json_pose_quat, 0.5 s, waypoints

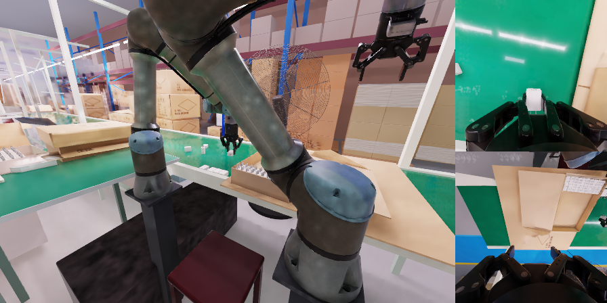R 369 -370 422, 47 -1 -88, 0 100 -1, 87. L 449 208 61, 0 0 -100, 18 -98 0, 34. Camera -347 -287 380, 79 52 -32, 55 -84 -1
{"right": {"position": [0.369, -0.370, 0.422], "rotation": [0.241, 0.001, 0.971, -0.004], "gripper": 0.087}, "left": {"position": [0.449, 0.208, 0.061], "rotation": [0.002, -0.996, -0.093, 0.002], "gripper": 0.034}}

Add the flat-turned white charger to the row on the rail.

{"right": {"gripper": 0.088}, "left": {"position": [0.451, 0.209, 0.061], "rotation": [0.003, -0.781, -0.624, 0.002], "gripper": 0.000}}
